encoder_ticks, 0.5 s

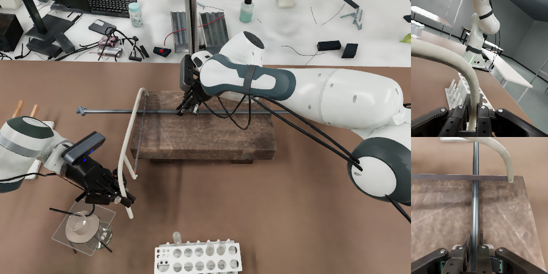R joints 26 49 15 -73 27 139 -76, 616 39 149, -1 57 -82, 100 2 0, 14. L joints 12 15 -33 -142 -72 101 127, 275 153 206, -49 -85 -17, -82 39 43, 12. Camera -11 -29 932, 55 -2 -83, 1 -100 2
2349,2601,2223,1212,2356,3625,1187,14,2186,2214,1674,434,1224,3203,3493,12

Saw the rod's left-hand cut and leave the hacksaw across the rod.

2349,2601,2223,1211,2356,3626,1188,0,2182,2189,1660,441,1233,3231,3448,0
